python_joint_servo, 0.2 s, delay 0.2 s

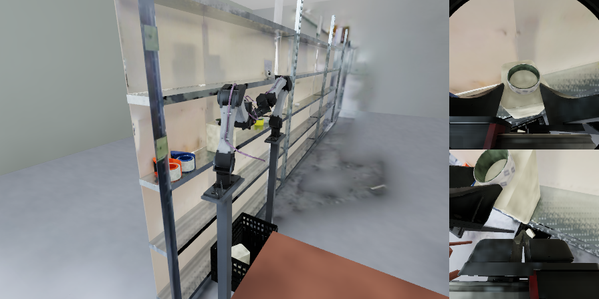R joints 83 64 35 -13 43 52, 131 -120 139, 74 45 -49, 35 -89 -30, 0. L joints -82 104 53 48 -61 -2, 207 -14 192, 93 -36 -2, -36 -93 -1, 86. Camera -417 1185 522, 43 -83 -35, -89 -46 0
right.servo_j([1.446, 1.118, 0.615, -0.234, 0.745, 0.901])
right.gripper.move(0.000)
left.servo_j([-1.432, 1.811, 0.922, 0.836, -1.069, -0.038])
left.gripper.move(0.086)

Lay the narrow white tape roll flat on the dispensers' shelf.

left.servo_j([-1.382, 1.858, 0.966, 0.851, -0.999, -0.026])
left.gripper.move(0.087)
